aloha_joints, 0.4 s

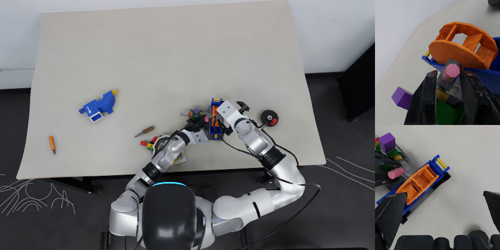R joints -64 -83 52 -19 72 51 3, 351 -180 170, 69 22 -69, 60 -71 36, 81. L joints -29 4 -38 9 24 16 -14, 356 -103 89, 69 -70 -20, -63 -43 -65, 22. Camera -10 -36 1051, 34 0 -94, -1 -100 -1
[-0.502, 0.074, -0.671, 0.154, 0.416, 0.273, -0.239, 0.26, -1.115, -1.447, 0.911, -0.335, 1.264, 0.888, 0.060, 0.98]

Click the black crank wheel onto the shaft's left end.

[-0.450, 0.118, -0.674, 0.039, 0.424, 0.306, -0.264, 0.26, -0.966, -1.525, 0.891, -0.351, 1.333, 0.745, -0.037, 1.00]
